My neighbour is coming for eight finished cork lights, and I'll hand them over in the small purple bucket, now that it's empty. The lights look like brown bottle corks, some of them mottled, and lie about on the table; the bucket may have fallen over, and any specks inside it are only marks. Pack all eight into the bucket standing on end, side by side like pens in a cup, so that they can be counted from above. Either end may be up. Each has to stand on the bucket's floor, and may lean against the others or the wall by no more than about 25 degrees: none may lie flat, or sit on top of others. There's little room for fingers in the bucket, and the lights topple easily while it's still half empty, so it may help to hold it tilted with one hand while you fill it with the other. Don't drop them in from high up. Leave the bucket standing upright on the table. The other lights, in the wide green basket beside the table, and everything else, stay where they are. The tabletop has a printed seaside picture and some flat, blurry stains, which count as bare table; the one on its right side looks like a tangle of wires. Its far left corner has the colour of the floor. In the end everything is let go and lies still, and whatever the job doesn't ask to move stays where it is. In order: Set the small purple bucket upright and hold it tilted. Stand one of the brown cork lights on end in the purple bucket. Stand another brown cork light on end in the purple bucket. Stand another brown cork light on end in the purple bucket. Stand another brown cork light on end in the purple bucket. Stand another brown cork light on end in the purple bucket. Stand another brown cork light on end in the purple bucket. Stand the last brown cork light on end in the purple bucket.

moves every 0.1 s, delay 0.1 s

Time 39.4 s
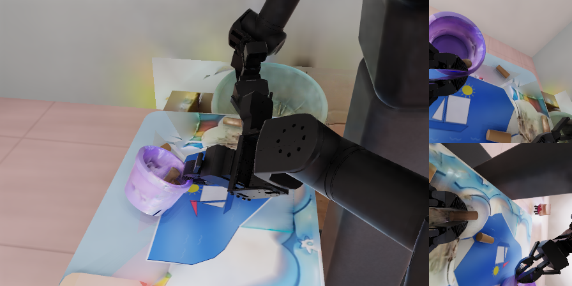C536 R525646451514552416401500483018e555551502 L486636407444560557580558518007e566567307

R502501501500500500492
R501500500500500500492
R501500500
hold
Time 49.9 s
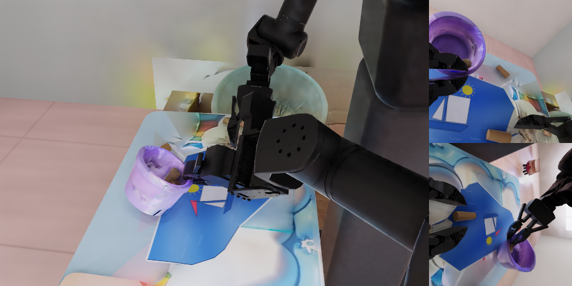C536 R515643437478546414403500525039e565547510 L486636407444560557580558518007e566567307

R498511490499501500494
R499507494500500500470
R499502497500500500473
R499500499500500500480
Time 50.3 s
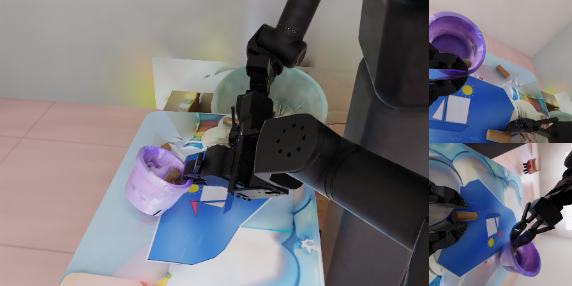C536 R514646434477546414403500525029e564550506 L486636407444560557580558518007e566567307

R499499498499500500489
R499499498499500500489
R499499498500500500489
hold
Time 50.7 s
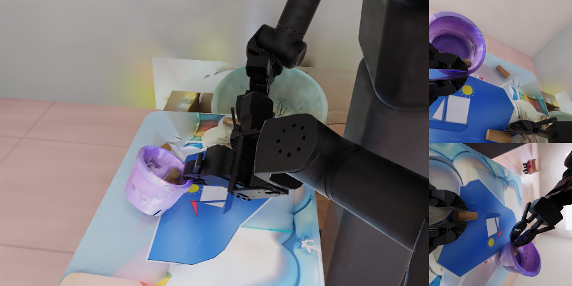C536 R514647434478546414403500525021e564551506 L486636407444560557580558518007e566567307

hold
hold
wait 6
R500490500
R499480500
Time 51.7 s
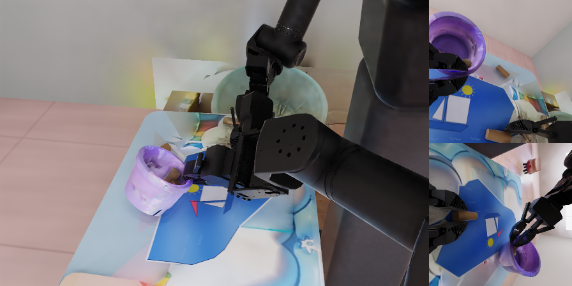C536 R514646434478546414403500525021e564550506 L486636407444560557580558518007e566567307

R487468495504506497490
R477461489508511494490
R469453480509513492490
R465456478512515490490
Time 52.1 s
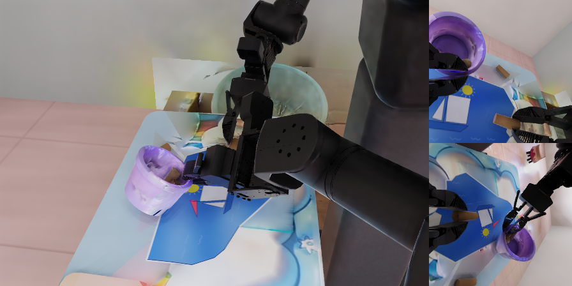C536 R508635434471557423407504537021e565537517 L486636407444560557580558518007e566567307

R465459476513516490490
R468463475513516491490
R472469473513516491490
R473473473513516491490
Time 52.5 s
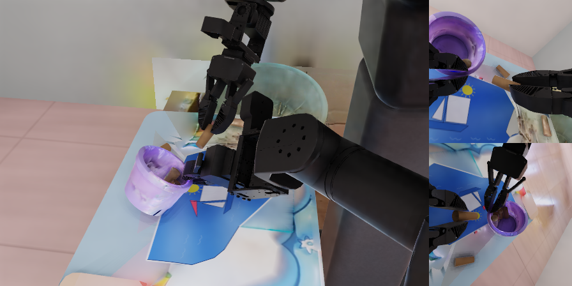C536 R495623427465577447422508562021e558532518 L486636407444560557580558518007e566567307

R475478473513516490490
R476483474513516490490
R479490475514517490490
R483495476514518490490
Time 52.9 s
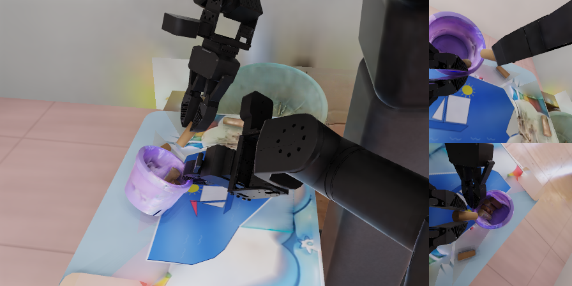C536 R486616418469591474442503581021e539541503 L486636407444560557580558518007e566567307

R489500477512515490490
R492504480511513491490
R496504486508510494490
R498503489505507496490
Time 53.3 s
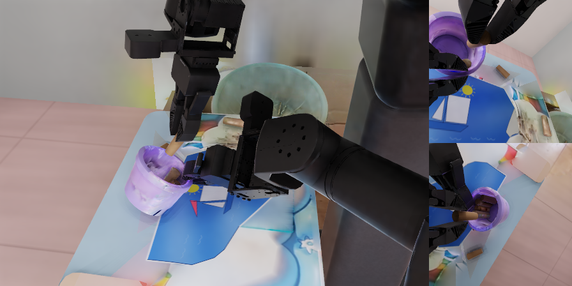C536 R482615409478597497460494592021e526546485 L486636407444560557580558518007e566567307

R499502495502503497490e489493492
R500501497e492492499
R498500502
R500501500
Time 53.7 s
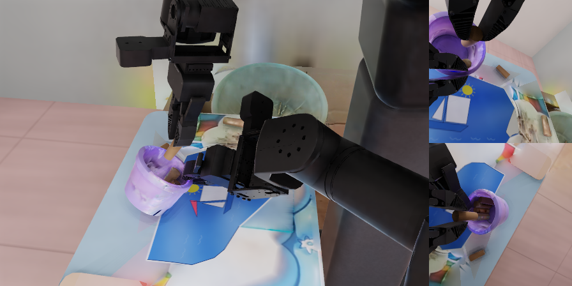C536 R482616407481598500464492593021e523545481 L486636407444560557580558518007e566567307

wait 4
R498509498499500500490
R496519498497500499490
R492529497
R486533494e492499485
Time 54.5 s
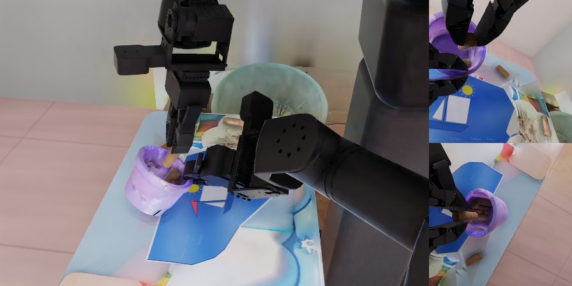C536 R481619407481598498464495593021e523545480 L486636407444560557580558518007e566567307

R488528494e491498485
R489521499
R493516499
R495514499
